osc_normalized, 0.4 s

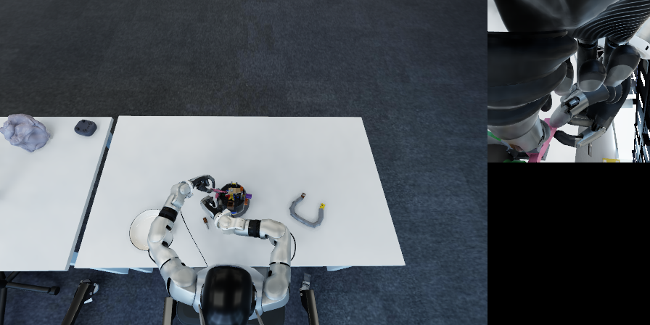R 341 103 142, 71 -18 -68, 7 98 -18, 17, tips -41 78 127, -38 109 127, -32 75 77, -47 78 73, -57 81 60. L 387 119 134, -23 -82 -53, 97 -13 -23, 12, tips 15 83 128, 12 108 127, 14 81 76, 29 84 75, 42 84 66. Camera -6 -28 1121, 48 2 -88, 8 -100 2

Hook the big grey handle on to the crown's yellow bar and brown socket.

[0.000, 0.000, 0.000, 0.000, 0.000, 0.000, 0.49, 0.000, 0.000, 0.000, 0.000, 0.000, 0.000, 0.000, 0.000, 0.000, 0.000, 0.000, 0.000, 0.000, 0.000, 0.000, 0.010, -0.056, 0.104, 0.000, 0.000, 0.000, 0.62, 0.000, 0.000, 0.000, 0.000, 0.000, 0.000, 0.000, 0.000, 0.000, 0.000, 0.000, 0.000, 0.000, 0.000, 0.000]
